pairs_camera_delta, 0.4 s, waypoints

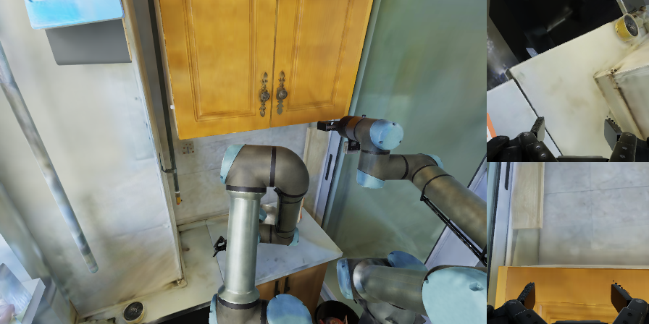R 335 -153 913, -16 -27 95, -99 10 -13, 88. L -107 464 1117, -58 77 27, -81 -59 -5, 72. Camera 1055, 0 -87 -49

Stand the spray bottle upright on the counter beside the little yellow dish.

R: position x=+4 y=-3 z=-4 rotation rx=-3.9 ry=+0.2 rz=-0.4 grip=-1 | L: position x=+20 y=-7 z=+13 rotation rx=-3.1 ry=+2.2 rz=+2.8 grip=-1
